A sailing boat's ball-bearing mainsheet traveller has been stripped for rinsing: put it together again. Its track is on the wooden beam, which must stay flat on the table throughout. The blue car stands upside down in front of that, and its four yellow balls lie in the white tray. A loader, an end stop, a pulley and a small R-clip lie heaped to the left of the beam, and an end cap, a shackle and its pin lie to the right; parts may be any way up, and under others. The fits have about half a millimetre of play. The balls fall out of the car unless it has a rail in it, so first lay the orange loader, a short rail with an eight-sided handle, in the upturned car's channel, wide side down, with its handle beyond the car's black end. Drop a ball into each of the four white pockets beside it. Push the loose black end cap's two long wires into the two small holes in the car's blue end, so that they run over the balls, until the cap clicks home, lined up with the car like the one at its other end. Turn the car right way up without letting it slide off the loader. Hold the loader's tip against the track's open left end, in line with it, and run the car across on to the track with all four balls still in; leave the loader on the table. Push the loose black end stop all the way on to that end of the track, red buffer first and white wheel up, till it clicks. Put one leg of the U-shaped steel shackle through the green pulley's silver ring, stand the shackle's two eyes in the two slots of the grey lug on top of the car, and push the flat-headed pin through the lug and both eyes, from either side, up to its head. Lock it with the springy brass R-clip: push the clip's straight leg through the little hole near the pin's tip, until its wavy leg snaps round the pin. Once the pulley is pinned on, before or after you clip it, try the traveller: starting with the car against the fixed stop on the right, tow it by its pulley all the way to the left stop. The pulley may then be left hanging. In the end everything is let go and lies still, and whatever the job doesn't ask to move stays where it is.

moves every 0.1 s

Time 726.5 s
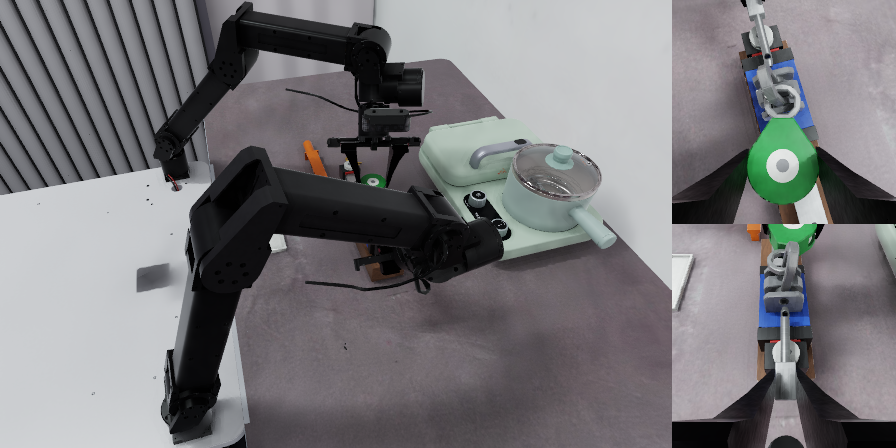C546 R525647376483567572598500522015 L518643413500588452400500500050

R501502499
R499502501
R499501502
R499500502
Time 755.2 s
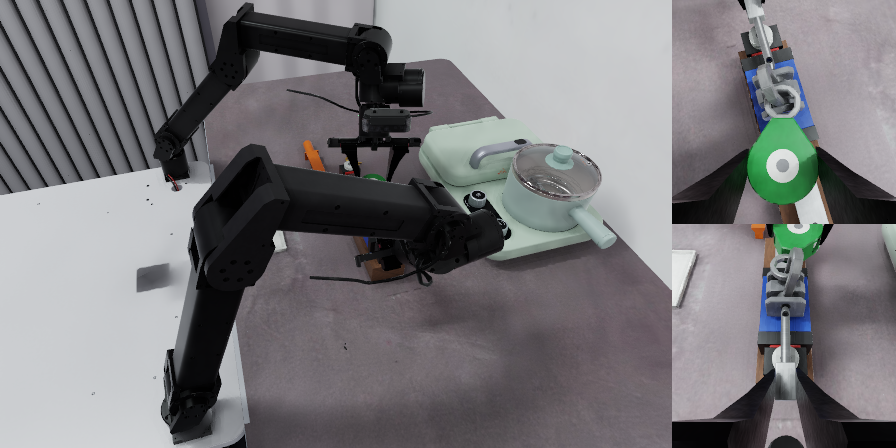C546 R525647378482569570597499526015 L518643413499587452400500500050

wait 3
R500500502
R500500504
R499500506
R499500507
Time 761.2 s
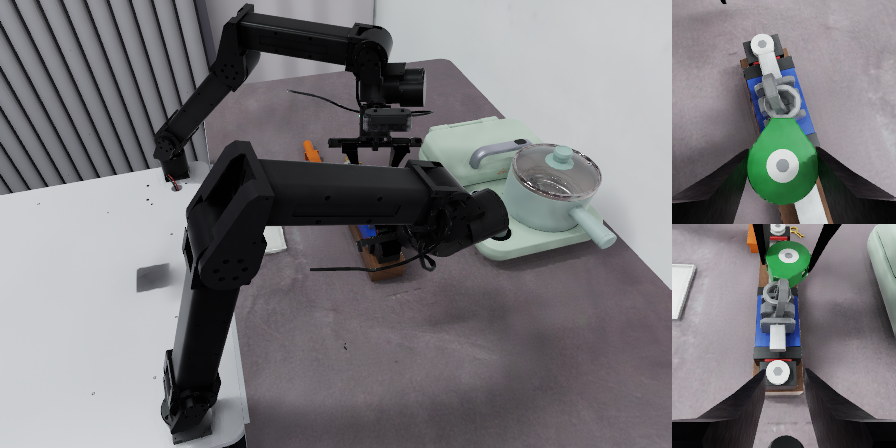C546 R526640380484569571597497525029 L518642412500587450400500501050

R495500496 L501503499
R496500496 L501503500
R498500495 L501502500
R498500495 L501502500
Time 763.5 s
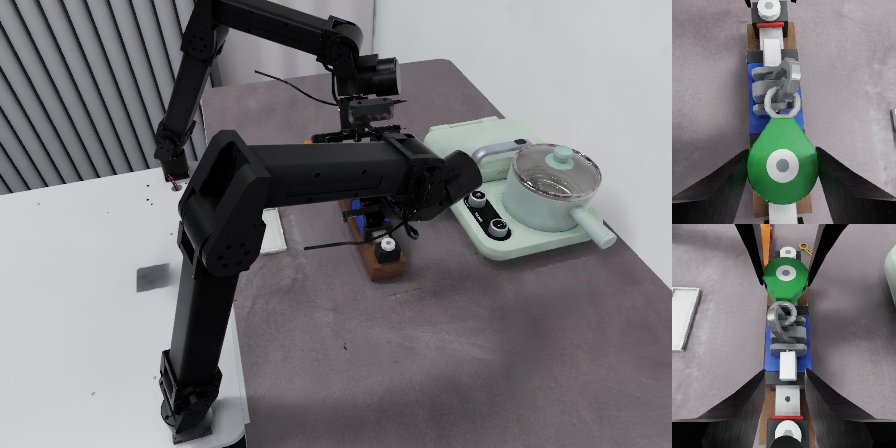C546 R520639393481570569596500527029 L511643421511587451403499476050

R498502518 L490499527502474500490
R498502518 L491499526502474500490
R498503518499502499500 L491499526502475499490
R499504518 L494500525502482499490
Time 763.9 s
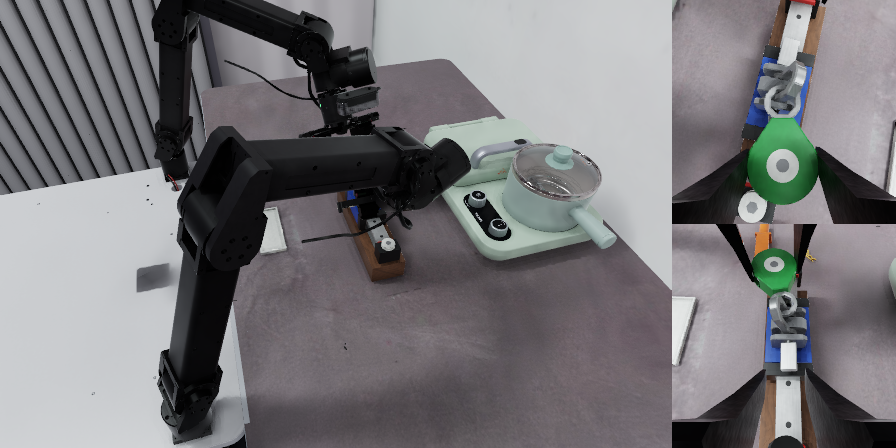C546 R518639399481570569597500526029 L507643428524587456413499450050

R499504518 L496500523502488499490
R499504517 L497500521502494500490
R499503517 L496500519502497500490
R500503515 L496500516
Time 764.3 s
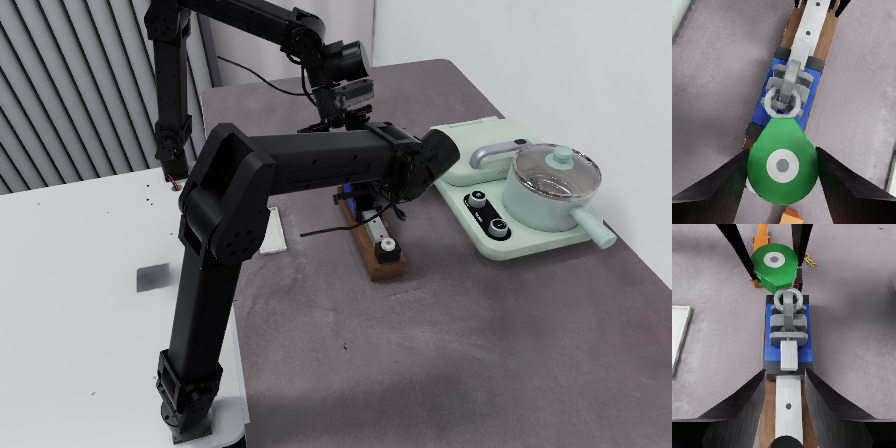C546 R516641405482571568597500526029 L506643433527587458417499444050

R500503512 L496500513
R501502510 L496500510
R500502511 L496500509
R501501508 L497500508
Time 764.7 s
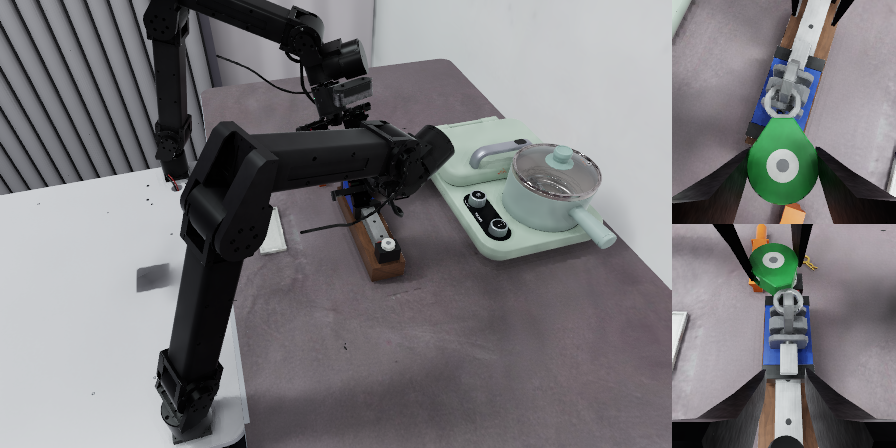C546 R516642408482571568597500525029 L505643435527587458417499444050

R502500505 L497500507
R503500503 L497500506
R503500502 L497500506
R503501502 L497500506
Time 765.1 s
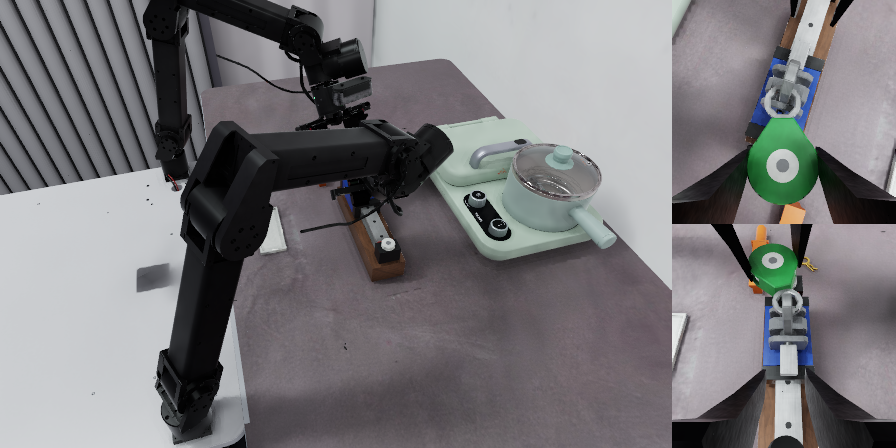C546 R516642408482571568597500525029 L505643435527587458417499444050

R503500502 L498500505
R502500502 L499501503
L500501503
hold
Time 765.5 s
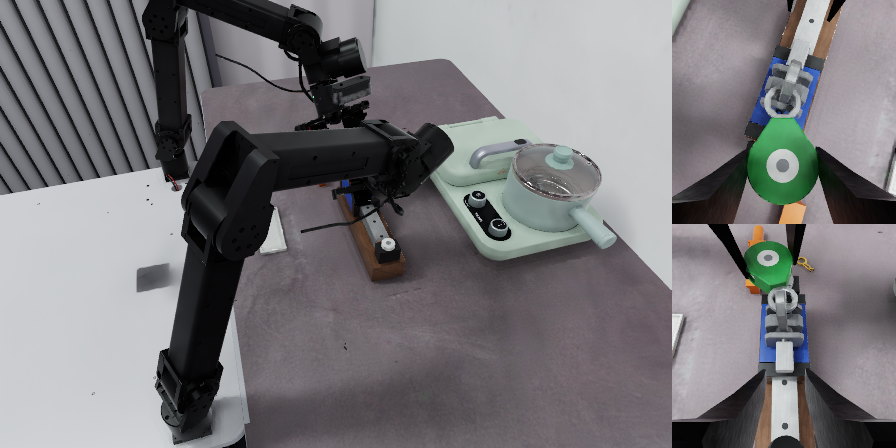C546 R516642409483571568597500525029 L505643436527587459417499444049

hold
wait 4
L502500498
L503500497
R498508505 L503500497
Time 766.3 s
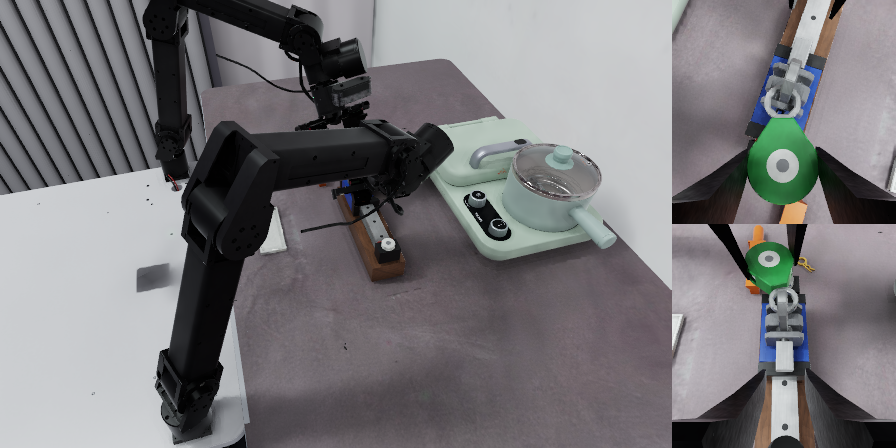C546 R516642409483571569597499525029 L505643436527588460417500444049

R496515511499500501500 L502499497
R496518513 L502498497
R496516512 L502498497
R498512509 L501498497
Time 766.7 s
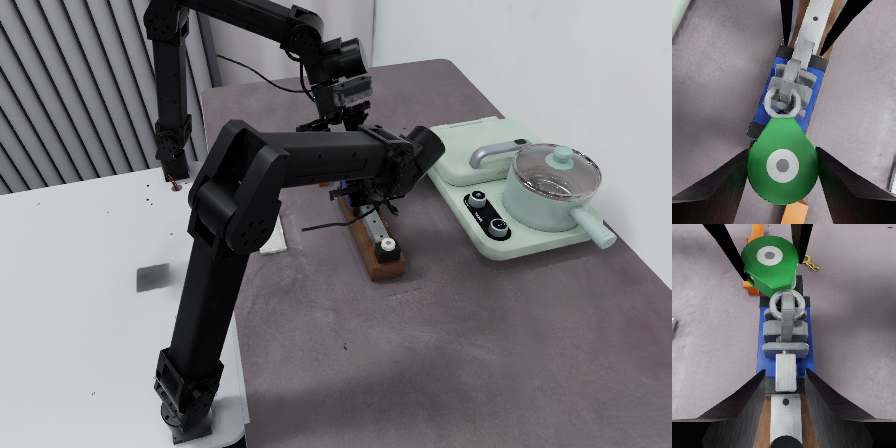C546 R515647414482571568597500525029 L505643436527588460418500443049

R498510507 L501499498
R499506504 L500499498
R499503501 L500499498
R500501499500501501479
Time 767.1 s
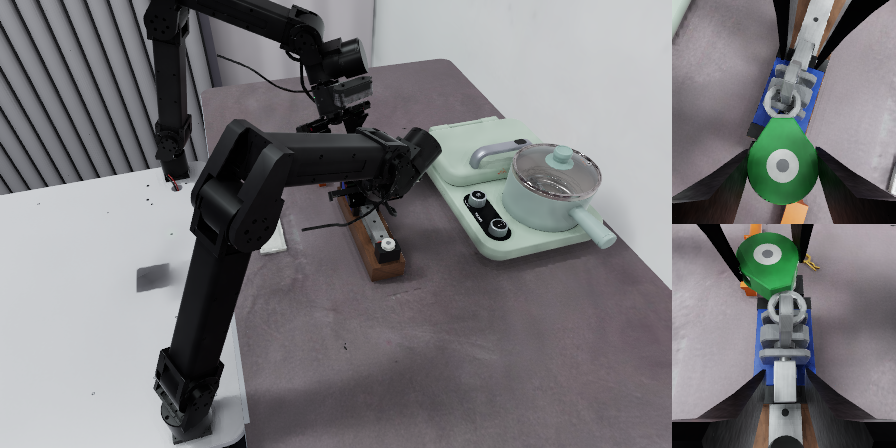C546 R514649415482571568597500525024 L505643436527588460418500443049

R500501499500501501479
R500501499500500501489
R500501499500500500493
R500501499500500500493
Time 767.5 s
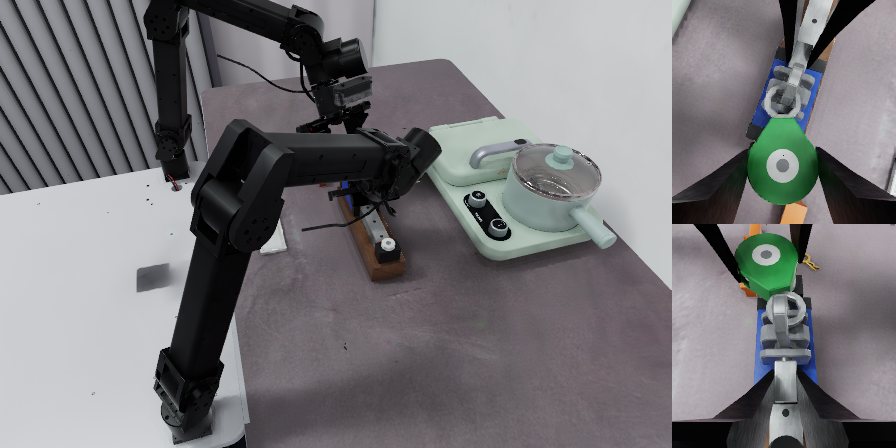C546 R514649415482571568597501524016 L505643436527587460418500443049

R500501499500500500493
R500499500 L499499499501498498490
R500498501 L497498499501497496490
L495499499502495493490
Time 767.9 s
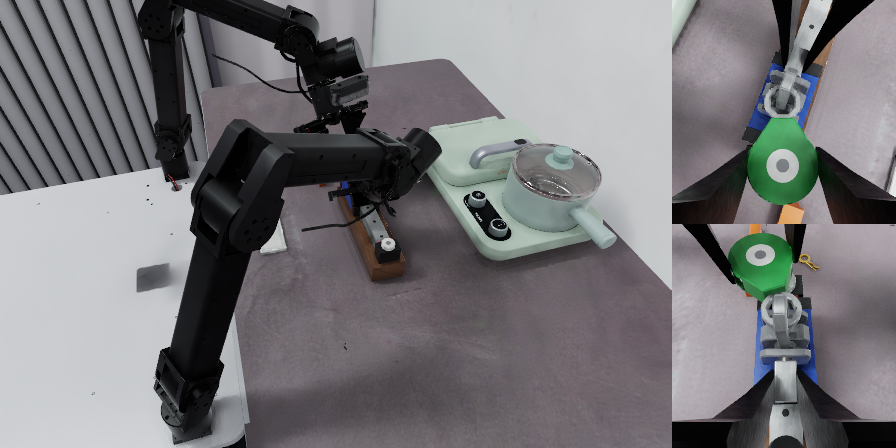C546 R514649415482571568597501524016 L505642435530586459418501443049

L495500500503494490490
L496502499504493489490
L497502499503492488490
L498503500503492488490
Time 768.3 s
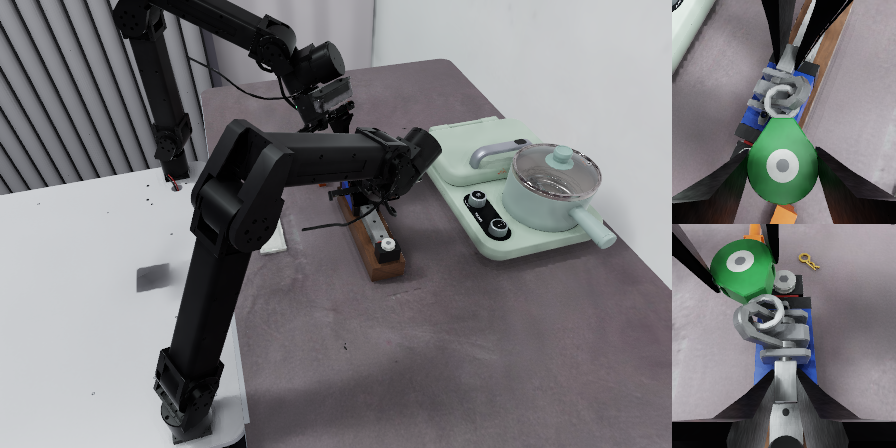C546 R514649415482571568597501524016 L501644433544583465424514437049

L499501501503492487490
L501501501503493487490
L501502501503493487490
L501503502502493487490
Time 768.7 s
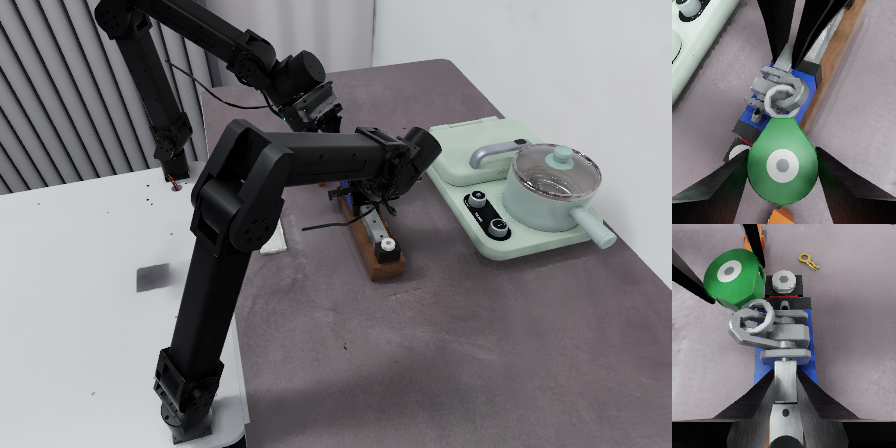C546 R514649415482571568597501524016 L499646432557576470431525433049

L501502502502493487490
L502501502502493487490
L502501502502494487490
L502502502502494487490
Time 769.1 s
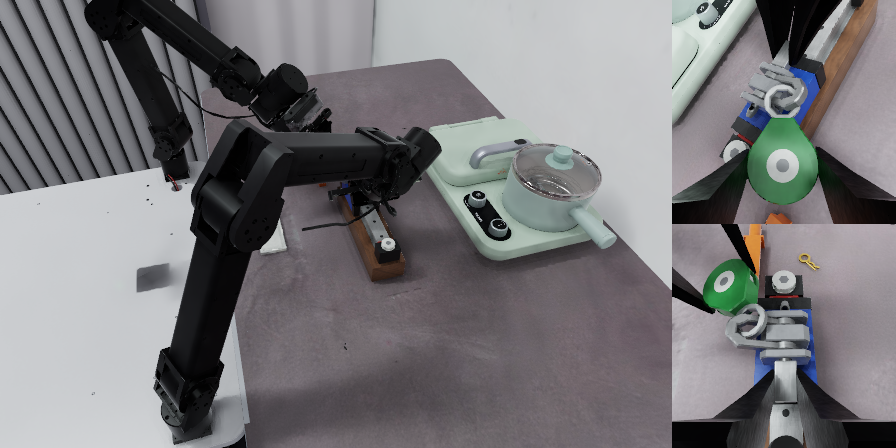C546 R514649415482571568597501524016 L498648432569568475438536430049

L502501502501494487490
L502500502501495489490
L502500502501495491490
L502499502501496494490
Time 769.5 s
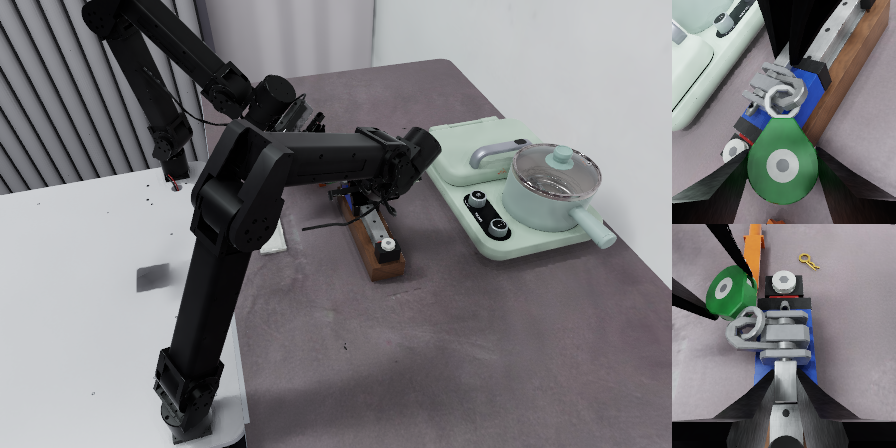C546 R514649416482571568597501524016 L498649431576561478446543428049

L502497503501497497490
L502497503500498498523
L502497503500498499523
L502498503500498499517
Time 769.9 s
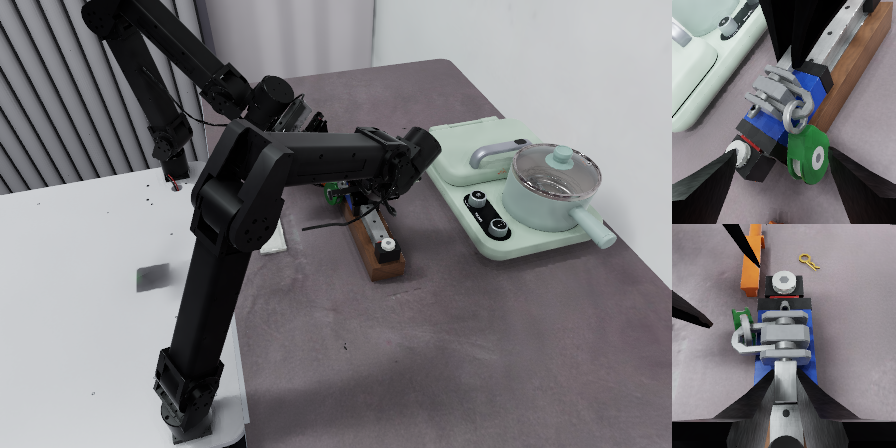C546 R514649416482571568597501524016 L498649431578559478447543427069

L501500503
L501500502
hold
hold
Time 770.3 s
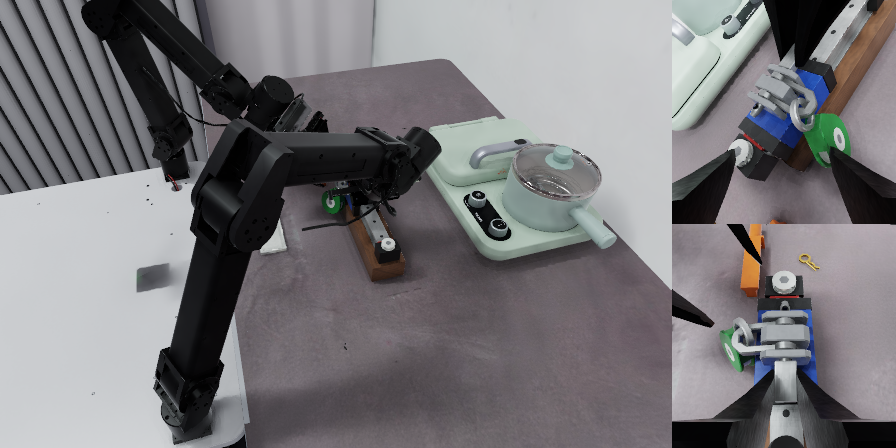C546 R514649416482571568597501524016 L498649432578559480448544427071

hold
hold
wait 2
L497492501
L494486502
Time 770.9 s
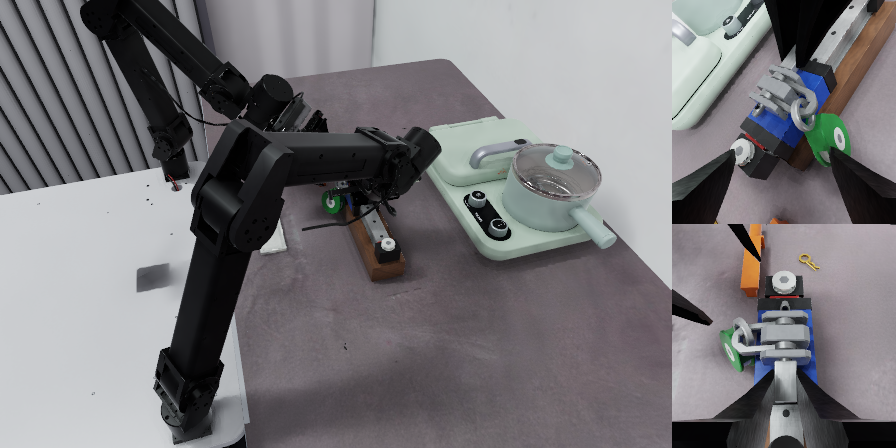C546 R514649416482571568597501524015 L498647432578559480448544427071

L492482505496496502500
L491484509493492505500
L493490513486485509494
L496497515480480512494
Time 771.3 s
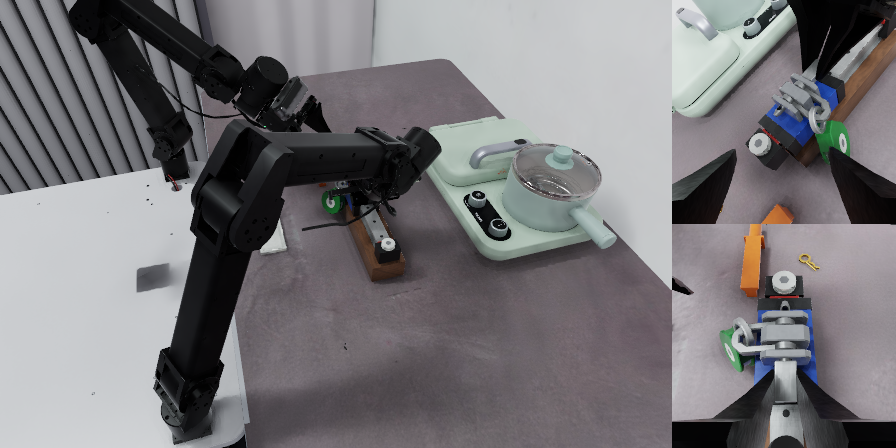C546 R514649416482571568597501524015 L496641435578560482456532416068

L499504517476476514490
L500505517473474514493
L501506516472473515491
L502506516471473515494
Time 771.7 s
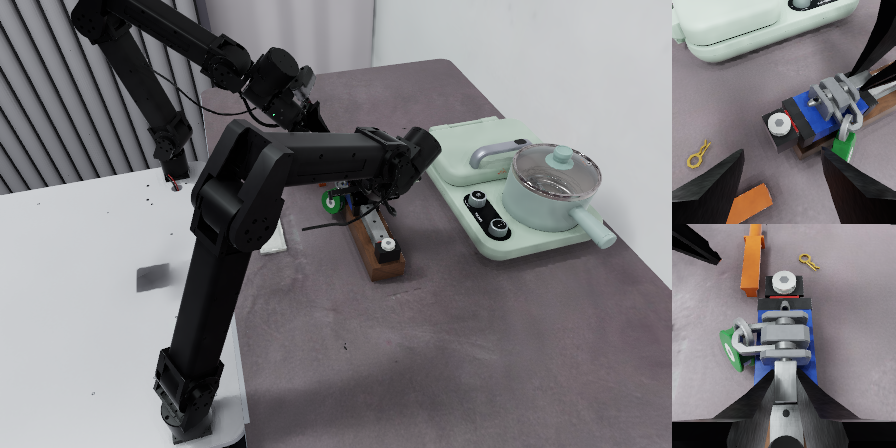C546 R514649416482571568597501524015 L497642441572568487485497401057

L502507517471472515491
L501507517470471515493
L501508516471471514490
L501509516472470514494
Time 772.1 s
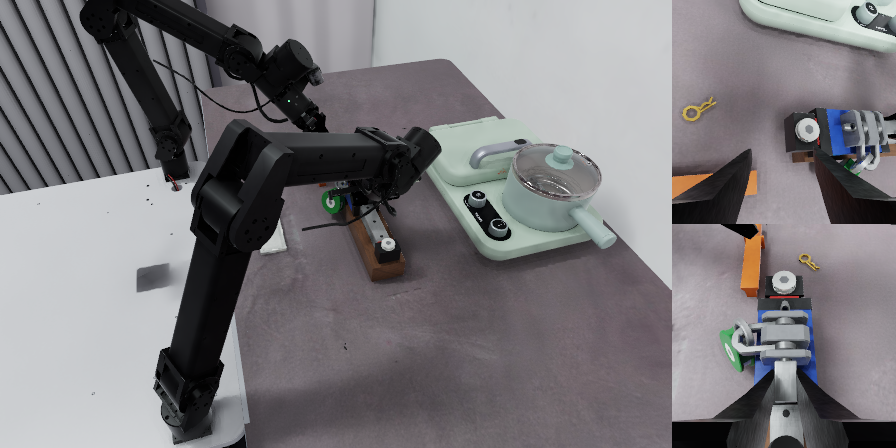C546 R514649416482571568597501524015 L499643448565575487524463410045

L502510516472470514491
L502509516472469514494
L502510516473469514500
L501511515474469514500
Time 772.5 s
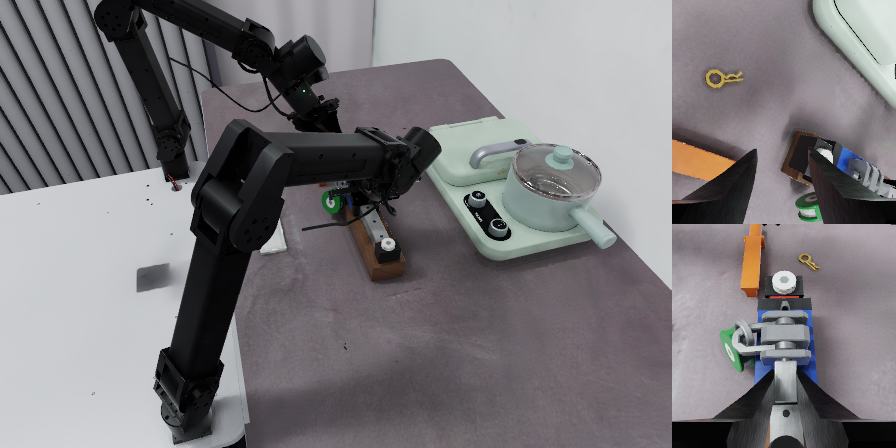C546 R514649416482571568597501524015 L501646454559580485561444444038

L501512516474468514500
L501513516474468514500
L501514516475467514500
L501514515476467515500
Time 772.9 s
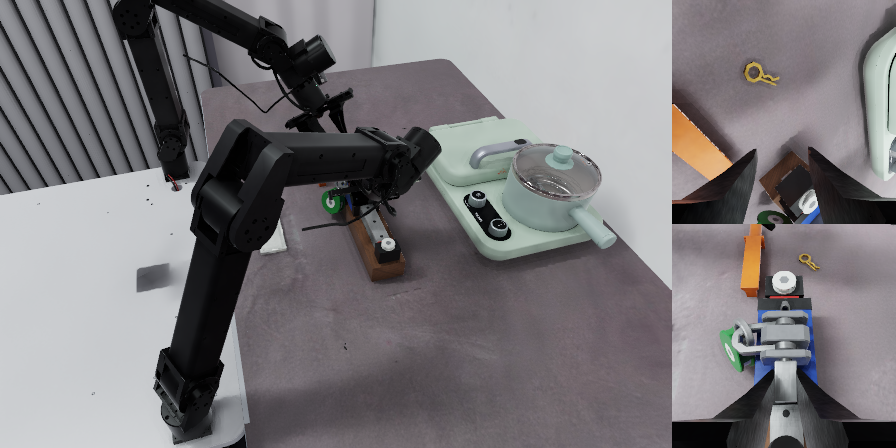C546 R514649416482571568597501524015 L503650460552583482584446492038

L501515515476467515500
L500515516476467515500
L500516516476466515500
L500516515476466515500
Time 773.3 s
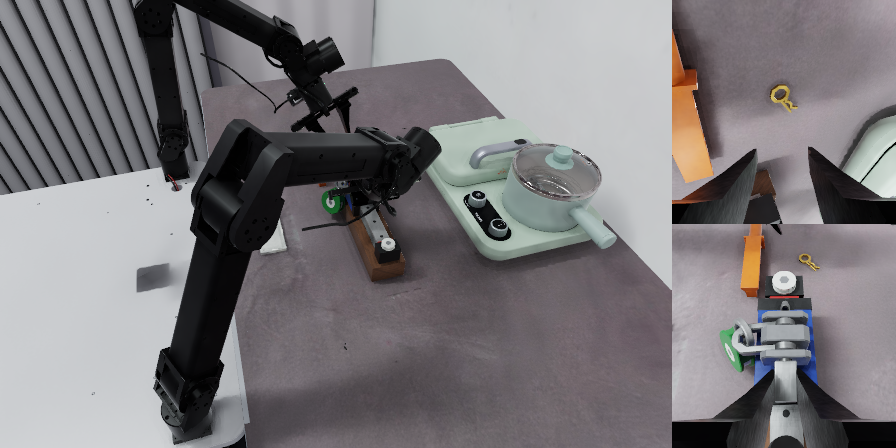C546 R514649416482571568597501524016 L505655467547585478584465542038

L500516514476467515500
L500516514476467515500
L499513511480473513500
L497510507484478511500
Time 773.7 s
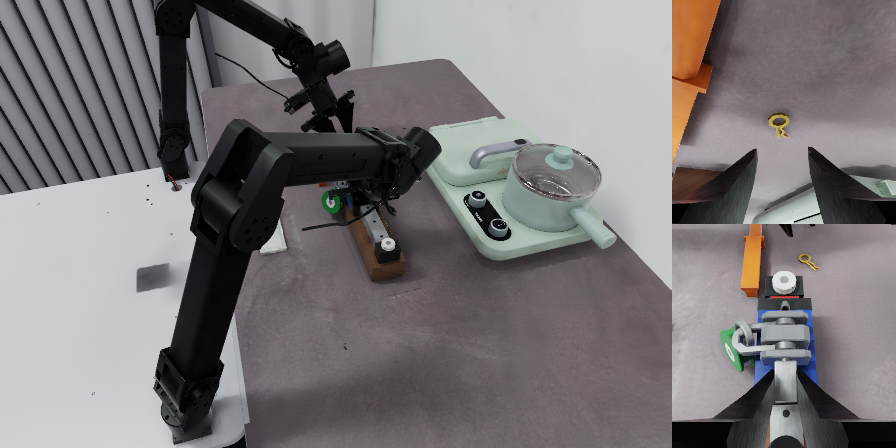C546 R514649416482571568597501524016 L507659473544586473564491576038

L496506502490488507500
L496504499495495505500
L495503498498499503500
L495503498499500503500
